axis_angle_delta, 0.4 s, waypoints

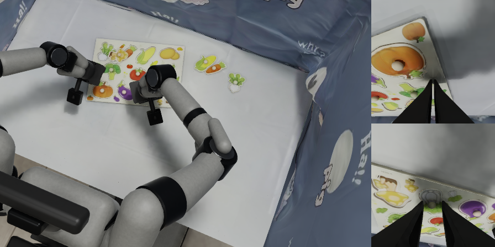R 425 33 19, 19 13 -97, -59 80 -1, 29. L 417 221 18, 26 -1 -97, 2 100 0, 3. Camera 22 -247 1278, 27 10 -96, 37 -93 1

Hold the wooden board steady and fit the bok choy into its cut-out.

right position: 0.0 0.2 1.9; rotation: 0.92 0.09 0.39 0.5; gripper: 3.1
left position: -0.3 -0.2 1.5; rotation: -0.01 0.57 0.82 0.8; gripper: 0.4
